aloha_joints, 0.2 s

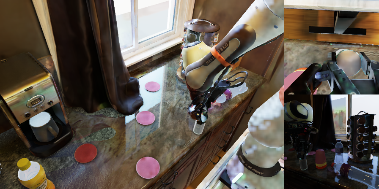R joints -5 -16 -2 -167 -7 133 -5, 240 -41 88, -34 -2 -94, -5 100 -1, 44. Camera -7 548 749, 55 -50 -66, -67 -74 0
[-0.094, -0.278, -0.033, -2.917, -0.117, 2.316, -0.080, 0.50]

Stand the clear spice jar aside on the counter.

[-0.087, -0.259, -0.034, -2.902, -0.096, 2.314, -0.084, 0.04]
